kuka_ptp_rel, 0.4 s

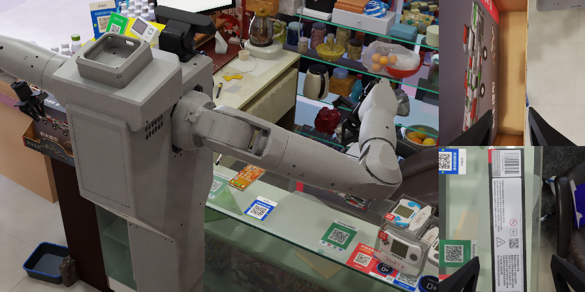R joints -47 -59 47 85 -2 -19 85, 617 -350 293, 2 38 -92, 100 -3 1, 67. L joints 29 103 -76 -73 20 -45 47, 270 776 196, 12 -36 -93, -99 1 -13, 33. Torso joints -90. Base. Head 0 55. Camera -1113 -822 1466, 71 40 -58, 50 -87 0

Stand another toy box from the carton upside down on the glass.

R: GRIP(68.0)
L: PTP_REL {A1 0.07, A2 4.49, A3 6.88, A4 -6.05, A5 -2.96, A6 7.68, A7 1.78}
L: GRIP(48.0)
